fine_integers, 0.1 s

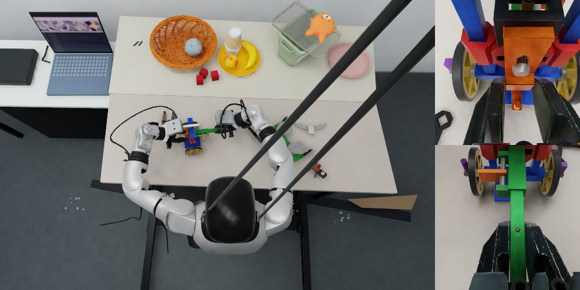R 337 40 79, -13 74 -66, 99 17 0, 11. L 316 160 65, 16 -73 -66, -98 -20 -1, 22. Camera -37 39 1046, 31 0 -95, 1 -100 1
33719,3973,7940,-15465,-18275,-6996,1085,31643,16003,6480,19171,-15649,8698,2178

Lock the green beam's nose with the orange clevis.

33619,4200,7999,-15321,-18312,-7030,0,31693,15223,6583,18946,-15874,8570,0
